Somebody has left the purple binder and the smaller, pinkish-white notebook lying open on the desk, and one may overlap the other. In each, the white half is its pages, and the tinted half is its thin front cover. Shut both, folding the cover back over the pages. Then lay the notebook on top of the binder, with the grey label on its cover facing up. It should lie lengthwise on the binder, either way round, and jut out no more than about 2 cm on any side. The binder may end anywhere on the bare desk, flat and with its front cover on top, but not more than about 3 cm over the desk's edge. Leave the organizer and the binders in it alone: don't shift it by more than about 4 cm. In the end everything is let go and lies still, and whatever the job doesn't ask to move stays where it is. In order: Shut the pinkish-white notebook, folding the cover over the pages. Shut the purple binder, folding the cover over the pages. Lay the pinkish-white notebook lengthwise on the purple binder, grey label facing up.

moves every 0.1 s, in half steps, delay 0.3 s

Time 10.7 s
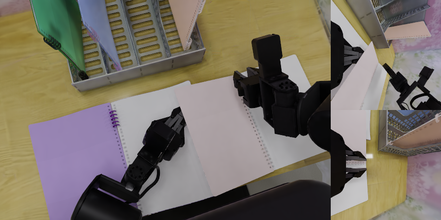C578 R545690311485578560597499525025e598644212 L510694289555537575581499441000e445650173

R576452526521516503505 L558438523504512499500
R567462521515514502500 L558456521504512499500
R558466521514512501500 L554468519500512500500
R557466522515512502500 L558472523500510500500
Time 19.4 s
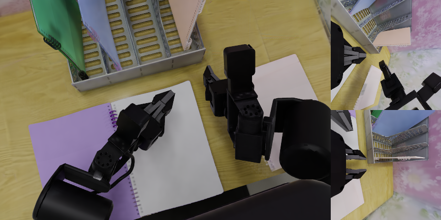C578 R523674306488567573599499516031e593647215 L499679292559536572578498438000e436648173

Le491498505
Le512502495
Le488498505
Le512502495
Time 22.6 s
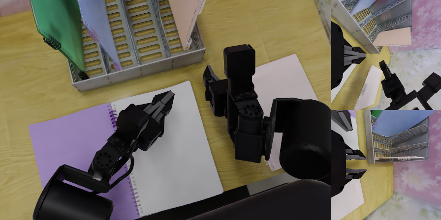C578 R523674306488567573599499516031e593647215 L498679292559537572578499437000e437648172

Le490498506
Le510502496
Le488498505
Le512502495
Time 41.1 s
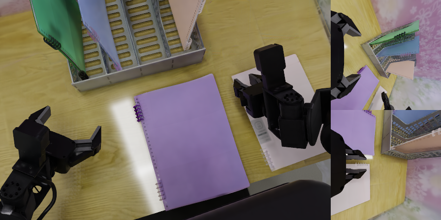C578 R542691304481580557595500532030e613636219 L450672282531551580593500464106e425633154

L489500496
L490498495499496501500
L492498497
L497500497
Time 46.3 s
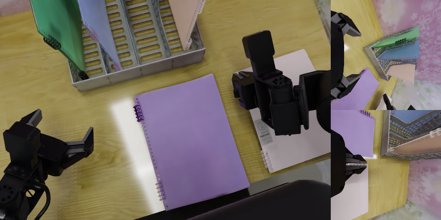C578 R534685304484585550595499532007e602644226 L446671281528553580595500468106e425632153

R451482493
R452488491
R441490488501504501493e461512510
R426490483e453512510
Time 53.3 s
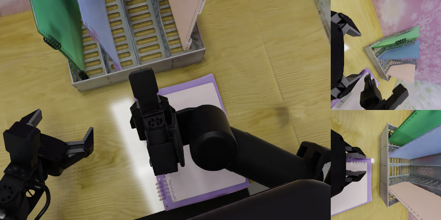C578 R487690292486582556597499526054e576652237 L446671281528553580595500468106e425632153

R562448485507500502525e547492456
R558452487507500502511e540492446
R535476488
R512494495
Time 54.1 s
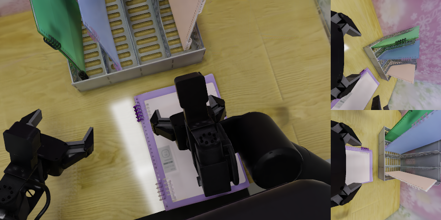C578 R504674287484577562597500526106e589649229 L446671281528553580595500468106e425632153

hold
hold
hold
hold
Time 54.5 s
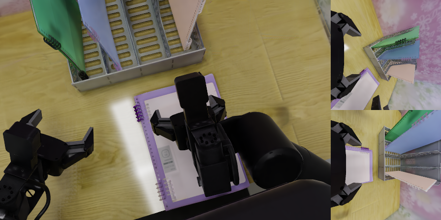C578 R504674287484577562597500526106e589649229 L446671281528553580595500468106e425632153

hold
hold
hold
hold
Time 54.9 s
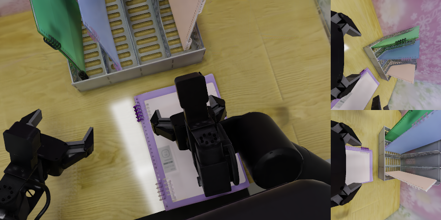C578 R504674287484577562597500526106e589649229 L446671281528553580595500468106e425632153

hold
hold
hold
hold
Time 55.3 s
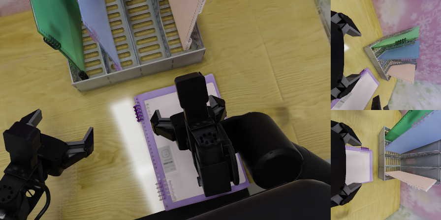C578 R504674287484577562597500526106e589649229 L446671281528553580595500468106e425632153

done
